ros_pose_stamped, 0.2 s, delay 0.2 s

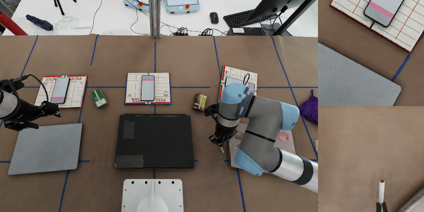R 275 -313 44, -44 -17 -88, 35 -94 0, 4. L 362 431 151, -1 0 -100, 52 -85 0, 87. Camera 226 -17 691, 35 -1 -94, -1 -100 1
right_pose: {position: {x: 0.2748, y: -0.3134, z: 0.0436}, orientation: {x: 0.955, y: 0.174, z: -0.237, w: 0.044}}
right_gripper: {position: 0.0045}
left_pose: {position: {x: 0.3622, y: 0.4313, z: 0.1510}, orientation: {x: 0.962, y: 0.272, z: -0.003, w: 0.000}}
left_gripper: {position: 0.0873}

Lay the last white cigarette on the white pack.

right_pose: {position: {x: 0.2709, y: -0.4631, z: 0.0820}, orientation: {x: 0.949, y: 0.202, z: -0.235, w: 0.051}}
right_gripper: {position: 0.0001}
left_pose: {position: {x: 0.3622, y: 0.4311, z: 0.1511}, orientation: {x: 0.962, y: 0.272, z: -0.003, w: 0.000}}
left_gripper: {position: 0.0876}
